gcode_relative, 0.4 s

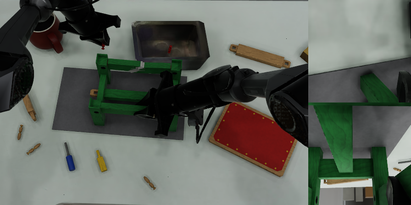R 336 59 90, 5 71 -71, -100 7 0, 14. L 510 154 105, 4 -34 -94, -8 -94 34, 6. Camera -23 23 955, 40 1 -92, 2 -100 0

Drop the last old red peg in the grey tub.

T1 G91 G1 X0.0 Y0.0 Z0.0 A0.0 B0.0 C0.0 S0.0
T2 G91 G1 X12.8 Y-50.5 Z28.7 A-4.0 B-8.1 C0.0 S0.0
